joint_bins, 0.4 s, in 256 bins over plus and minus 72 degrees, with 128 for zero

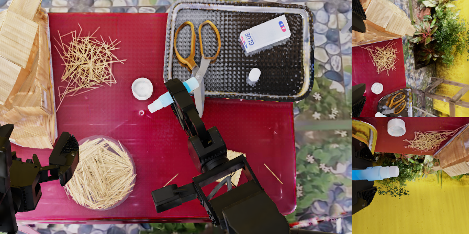R joints -31 -36 88 -111 39 53 -15, 456 7 137, 87 44 -20, 20 5 98, 15. L joints 21 16 18 -160 46 81 17, 367 226 236, 78 -13 -61, -16 -99 1, 82. Camera 175 4 1108, 23 0 -97, -1 -100 0

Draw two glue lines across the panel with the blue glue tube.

96 128 188 143 216 154 204 1 128 128 128 128 128 128 128 255
